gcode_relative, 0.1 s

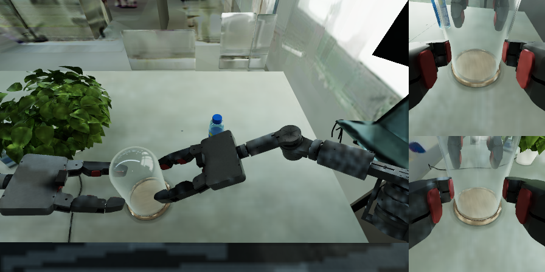R 470 148 128, -10 90 -42, 99 11 0, 106. L 447 285 124, 16 -89 -42, -98 -17 -1, 106. Base. Head 0 49. Camera 136 -1 747, 66 0 -75, 0 -100 0

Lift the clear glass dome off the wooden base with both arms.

T1 G91 G1 X-0.3 Y1.9 Z-0.1
T2 G91 G1 X0.9 Y-0.6 Z-0.7
